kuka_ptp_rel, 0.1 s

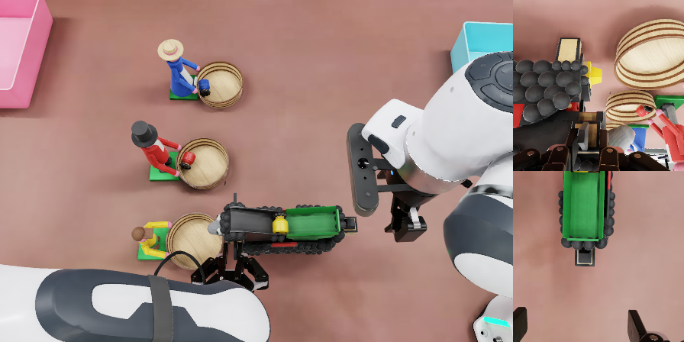R joints 41 -30 17 -150 12 121 -42, 188 -200 268, -1 1 -100, 100 6 0, 88. L joints -79 11 -20 -135 61 115 37, 119 64 158, 77 3 -64, -4 100 1, 19. Camera -4 -1 896, 36 3 -93, 3 -100 -2

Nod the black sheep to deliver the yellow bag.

L: PTP_REL {A1 0.07, A2 -0.03, A3 -0.07, A4 -0.05, A5 0.19, A6 0.10, A7 -0.38}
L: GRIP(0.0)
